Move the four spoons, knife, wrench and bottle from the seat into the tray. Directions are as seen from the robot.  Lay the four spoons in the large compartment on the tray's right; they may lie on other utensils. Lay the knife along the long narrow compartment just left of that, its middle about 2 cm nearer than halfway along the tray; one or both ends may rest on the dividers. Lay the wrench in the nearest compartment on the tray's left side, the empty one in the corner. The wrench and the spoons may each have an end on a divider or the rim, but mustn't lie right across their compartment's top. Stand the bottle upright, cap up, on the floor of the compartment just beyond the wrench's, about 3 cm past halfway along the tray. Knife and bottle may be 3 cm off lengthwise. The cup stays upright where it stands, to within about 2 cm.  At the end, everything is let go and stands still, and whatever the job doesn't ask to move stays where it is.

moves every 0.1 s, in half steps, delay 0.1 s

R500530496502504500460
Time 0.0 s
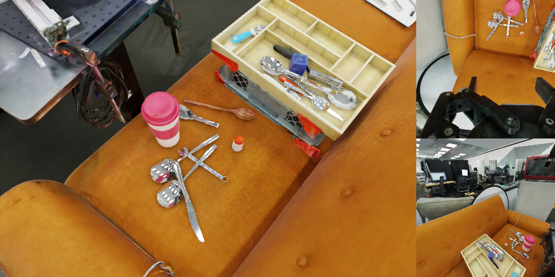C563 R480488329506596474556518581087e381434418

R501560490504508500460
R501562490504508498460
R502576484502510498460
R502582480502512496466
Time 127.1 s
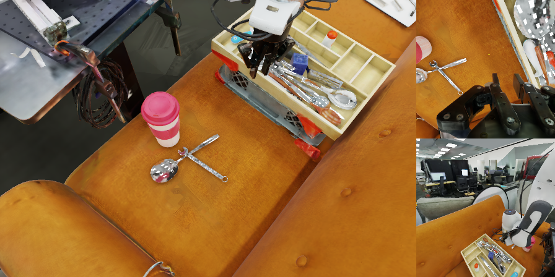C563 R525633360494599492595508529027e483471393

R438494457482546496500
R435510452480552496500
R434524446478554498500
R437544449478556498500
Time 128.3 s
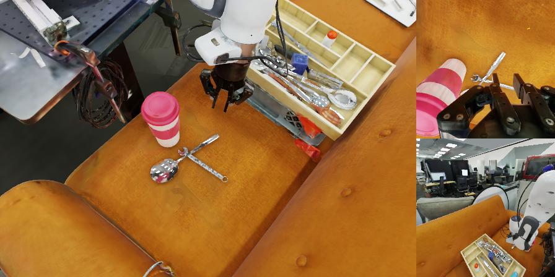C563 R502651346483597484592510463027e489488394

R479558455480536498500
R477564453478540498500
R485550458480534496500
R483554458480534498500
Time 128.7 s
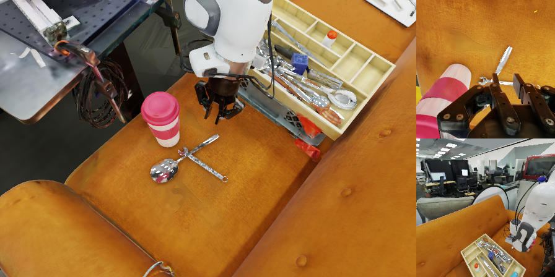C563 R497660342479596483584508447027e491497394

R482552460482534498500
R484548462482534498500
R489534469486526498500
R493528471488522499500
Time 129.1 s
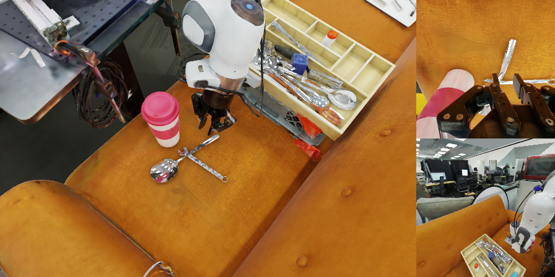C563 R493668338477595481575505434027e491506394

R495524475488520499500
R497520475488520499500
R497518477488518501500
R497516477490516501500
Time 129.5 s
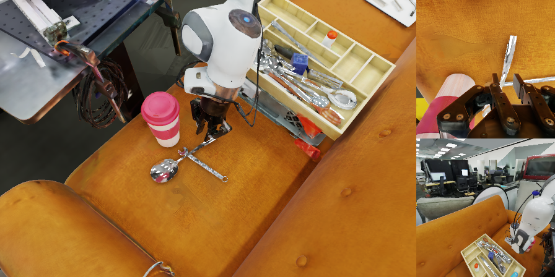C563 R492672337475595481569504428027e491511394

R496514479490514501500
R498512480490512499500
R496510479490512499500
R498506480490510499500
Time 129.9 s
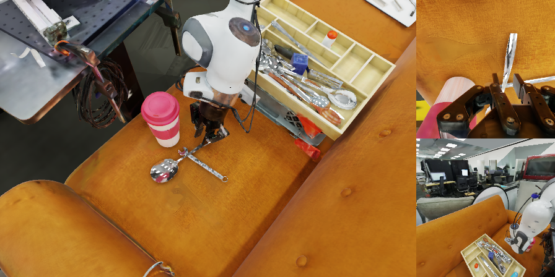C563 R490675336474595481565503424027e491514394

R502502482490508499500
R504498484492506499500
R506494487492506499500
R506492487492504499500
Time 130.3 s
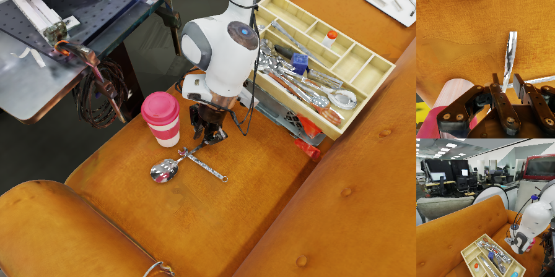C563 R490676335473595481564503423027e491516394

R504492486492504499500
R503494490494502499500
R501496494
hold
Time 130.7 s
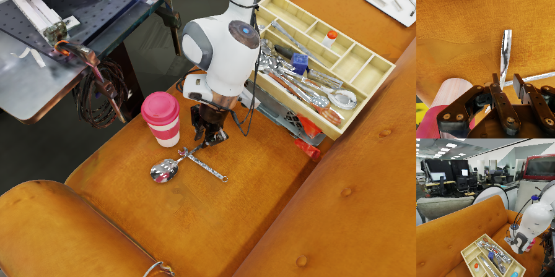C563 R491675334474594479563500422027e491516395

hold
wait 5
R498510498502498502500
R496518496
R497524494502496502500
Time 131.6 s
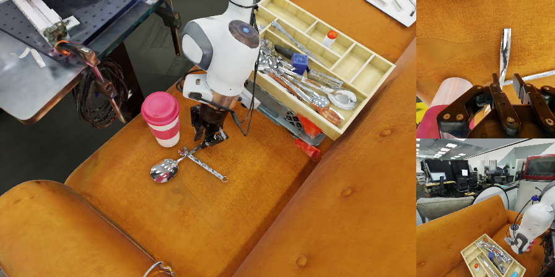C563 R490676333473594479563500422027e491517396

R497526492502494502500
R497526492
R499524492
R501520492
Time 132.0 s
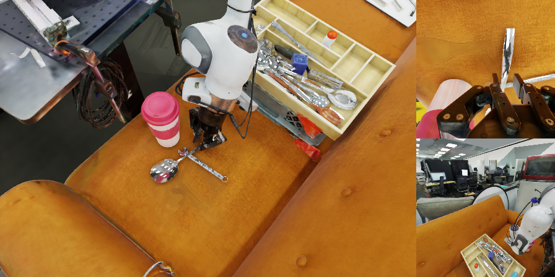C563 R489678333473594478563500423027e491519396

R503518492
R503514494
R503512494e499504474
R503512494e499502474
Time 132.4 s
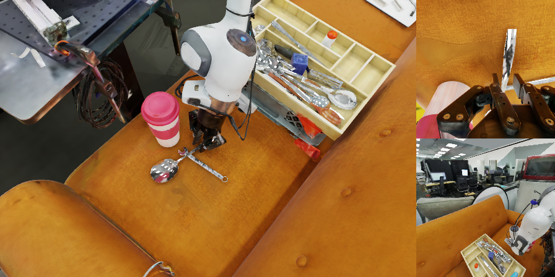C563 R489680333472593478564501423027e490521395

R503510494
R502510496
R504510500
R506508503
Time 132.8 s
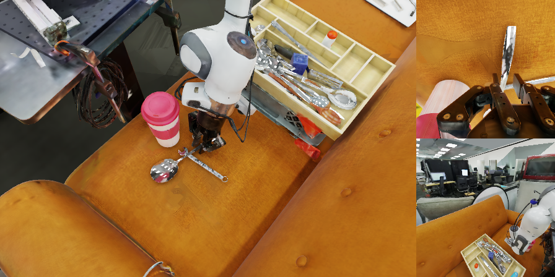C563 R488680331472593478564501423027e490521394

R506508505
R506508505
R504506502
R504504498
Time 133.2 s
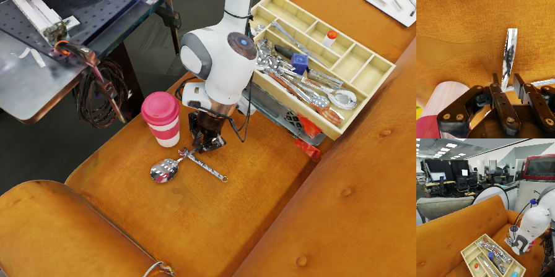C563 R489681332472594479564502424027e490522393

R502502496
hold
hold
hold
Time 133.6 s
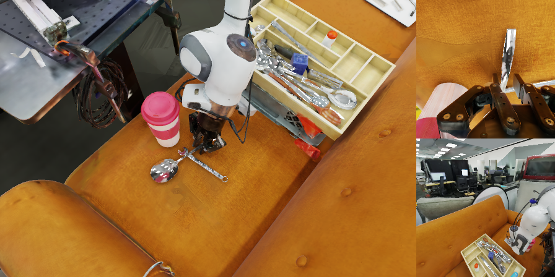C563 R489682332473594479564502423027e490522392

hold
hold
hold
hold
R498498500500500500473
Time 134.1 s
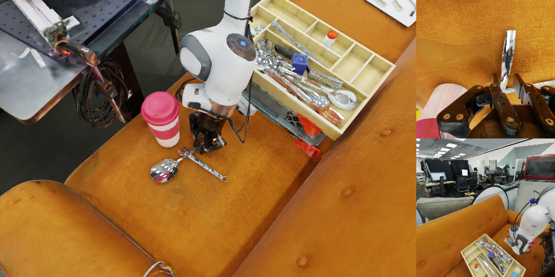C563 R489682332473594479564501424027e490522392

R498498500500500500473
R498498500500500500476
R498498500500500500485
R498498500500500500488
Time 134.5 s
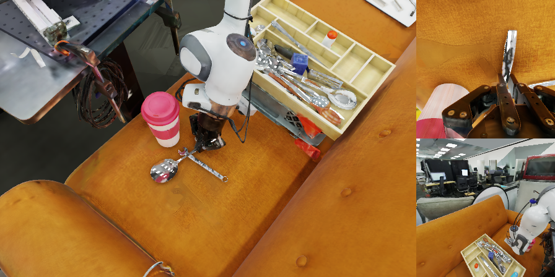C563 R489682332473594479564501424012e490521392

R498498500500500500488
R498498500500500500488
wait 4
R505478507
R513456512
R522426519
R529398527
R534366534502492502490
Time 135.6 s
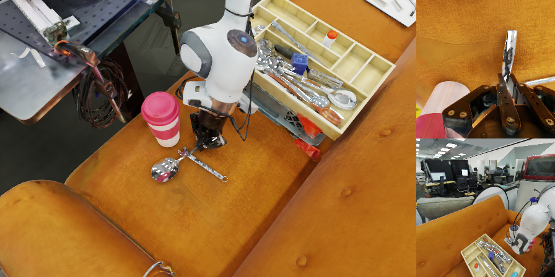C563 R492677332474594478565500424012e491516394

R534344540504486502490
R531330548506476505490
R528324552507468507490
R511366542509476507490
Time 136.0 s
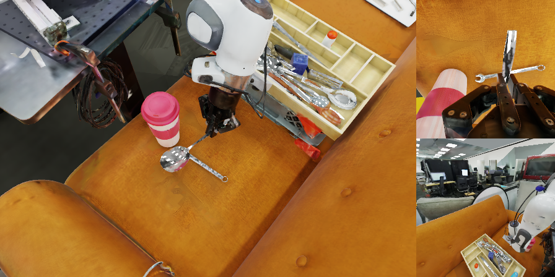C563 R500657336478594474572498431012e491500400

R509368543509474507490
R511366542511470507490
R533358548509462507490
R552352560511460507490
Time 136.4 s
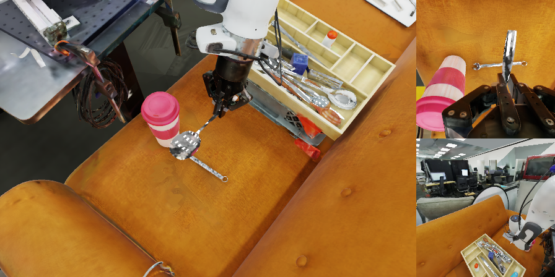C563 R504640340482594472582499442012e487484407

R561374567511462507490
R559402567511468507490
R548428556509474507490
R538448541507478507490
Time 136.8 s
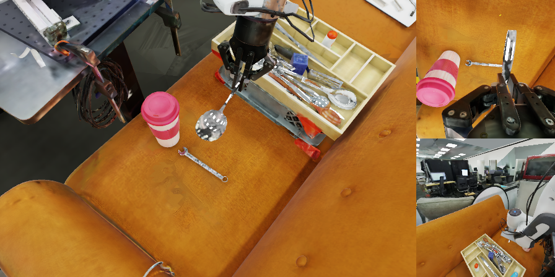C563 R515625349486595472590501457012e482472414

R521464525505484507490
R520472518505488507490
R520476518505488507490
R524476519505490507490
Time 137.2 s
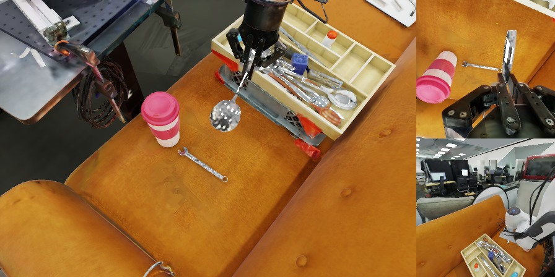C563 R519623351487595472593502463012e480470416

R528476519504490504490
R528478519504492504490
R526478517504492504490
R524480517505492507490
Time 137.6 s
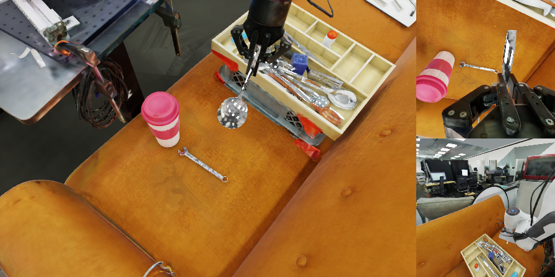C563 R522622353488595472594502466011e479469417

R524480515505492507490
R521480512506494505490
R517482510504494504490
R511482509504496504490
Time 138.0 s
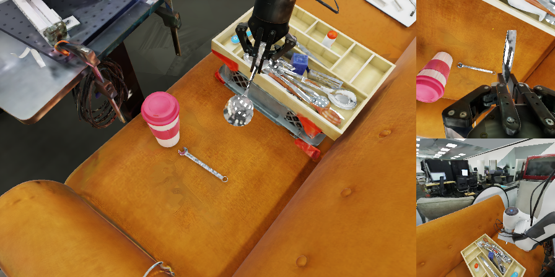C563 R524621354489595472595502468011e479469418

R509484509504496504490
R507484509504496504490
R507484507504496504490
R507484507504498504490
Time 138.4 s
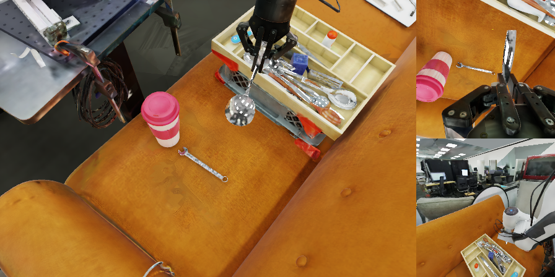C563 R524620355488595472595503469011e479469418

R505488507
R502494504
hold
R498504498
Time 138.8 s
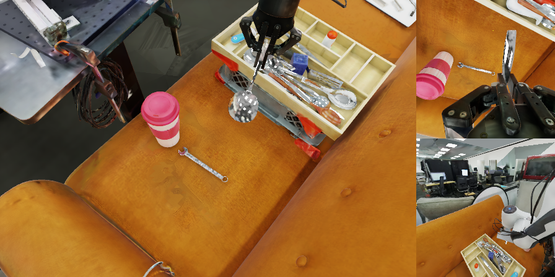C563 R525618356487596474595504470011e478468418

R498504498
R498504498
R498504498
R498504498
R498504498
R498504498
R498504498
R498504498
R498504498
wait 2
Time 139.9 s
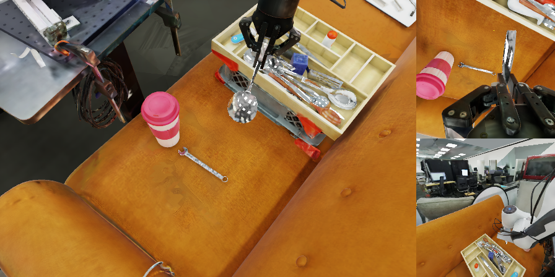C563 R525619355487595473595505470011e478468418

hold
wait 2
R515500506500484498490
R527502511498466498490
R538504516498452496490
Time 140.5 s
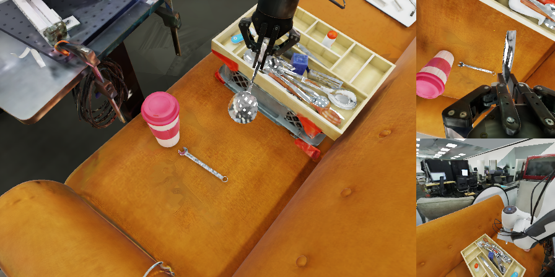C563 R526619356488595472597505475011e478468418

R544504521498446496490
R542506521500444496490
R540506517500444496490
R541504515500444496490
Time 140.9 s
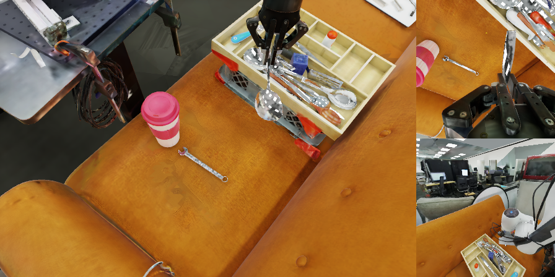C563 R532620360497595470600504503011e478468418

R541502515500442496490
R540502517500442496490
R540502519501442494490
R540502521501442494490
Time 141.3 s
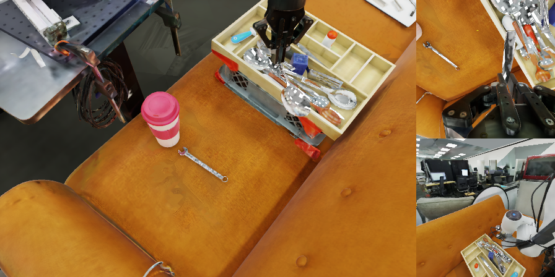C563 R538621362507595470595503532011e480469414

R538502518501444494490
R536504518500444496490
R534508518500444496490
R536514518500452496490
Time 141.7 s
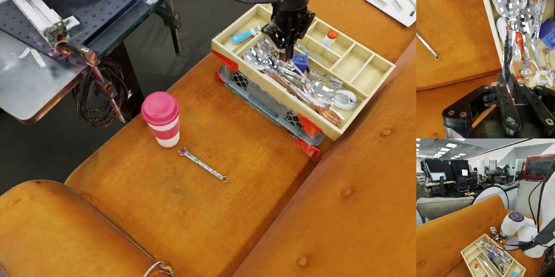C563 R543622365516595473582502557011e481470409

R540522519500460496490
R546542519500474496490
R552562520500484496490
R552578518500492496490
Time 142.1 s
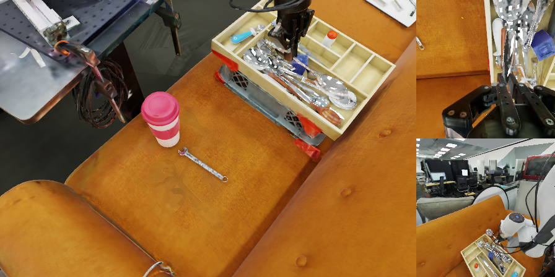C563 R547626368520595477572502569011e483473406

R547582515500494496490
R541574509
R532564504
R528552501
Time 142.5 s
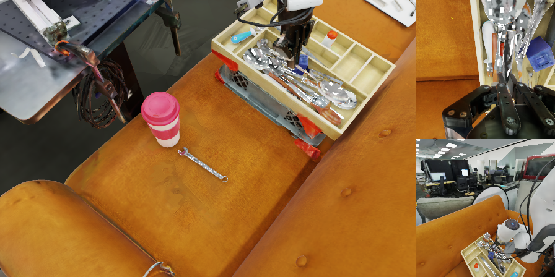C563 R551636370520595477570502571011e487482406

R522544500501502494490
R520536500501502494490
R518530500501504494490
R516526502501504494490
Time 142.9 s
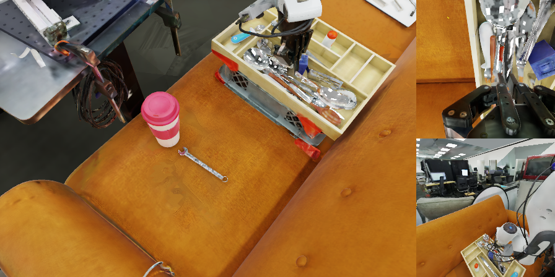C563 R553641370520595477569503572011e488487406

R514524502503504494490
R512524501503506494490
R512524501503506494490
R512520501503506494490
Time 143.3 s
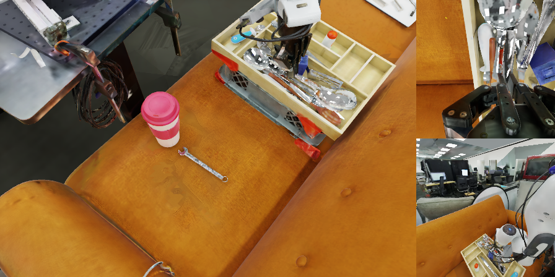C563 R553644370520595477569503572011e489490406

R512514501501504494490
R512510501501504494490
R512506503503506494490
R510504503503506494490
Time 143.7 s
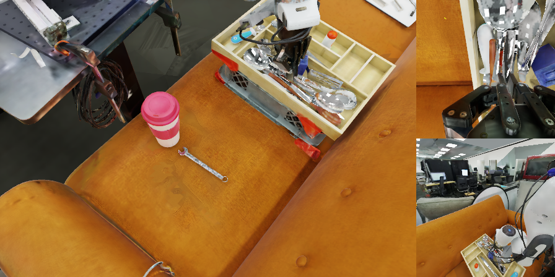C563 R553645370520595477569503572011e489491406

R510504503503506494490
R508504501501504494490
R504504500
R502504500
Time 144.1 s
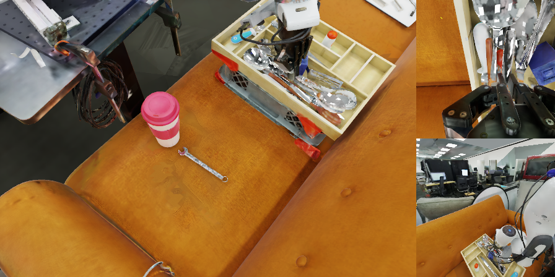C563 R554645370522595477570501571011e490492406

hold
hold
hold
hold
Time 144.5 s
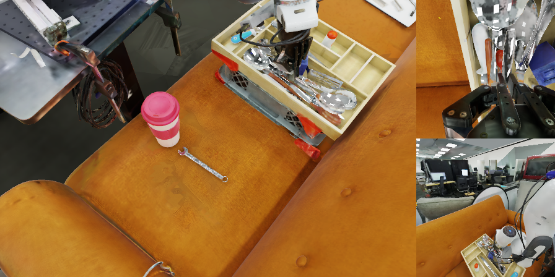C563 R554646370523595477571500571011e490493406

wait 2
R498498500500500500514
R498498500500500500510
R498498500500500500510
hold
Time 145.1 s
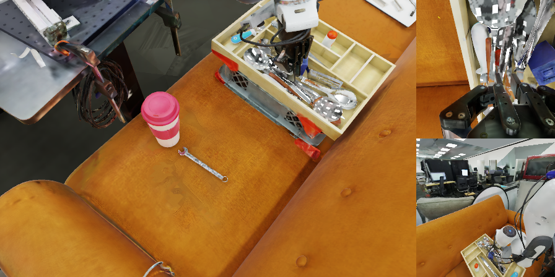C563 R555646370523595477571500571021e490493406

hold
hold
hold
hold
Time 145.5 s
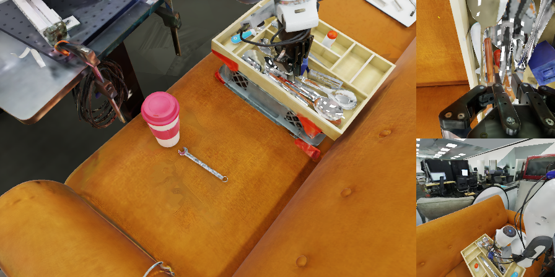C563 R555646370523595477571500571021e489492406

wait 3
R489470505
R481440510
R457410485503498506505
R436390461507496511505
R423406437509492513500
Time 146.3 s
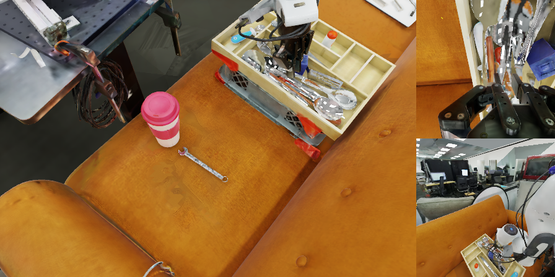C563 R552639369523595477572500570027e488486403

R418432424510490515500
R418458424512490515500
R436476446511490513500
R441486451511490513500
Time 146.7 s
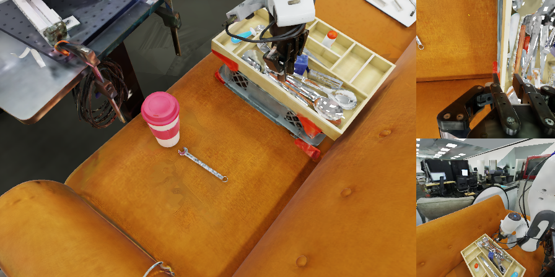C563 R542632356519596481571500571026e485476391

R443488451509488513500
R440490445511488513500
R451488452509490513500
R450490446509490513500
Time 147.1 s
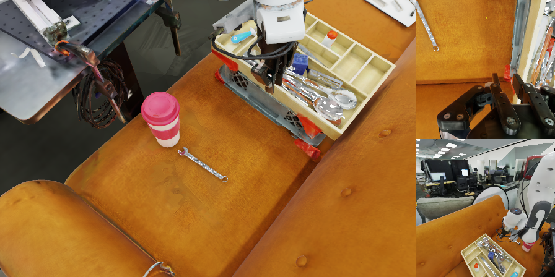C563 R534632347515598485569500572026e482473379

R446492444509490513500
R441494439509488513500
R449494450509490511500
R448502448509490511500
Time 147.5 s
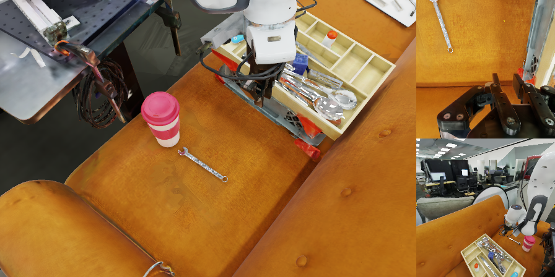C563 R526633338511599488568501573026e478472369

R448512448511488513500
R442520443511488513500
R455518451509488511500
R459534451509488511500
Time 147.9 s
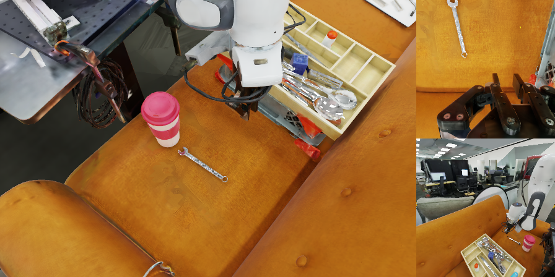C563 R518634330507600493566501575026e474472359

R463552454509488513500
R461568453511488513500
R472564459509490511500
R474574463509490509500
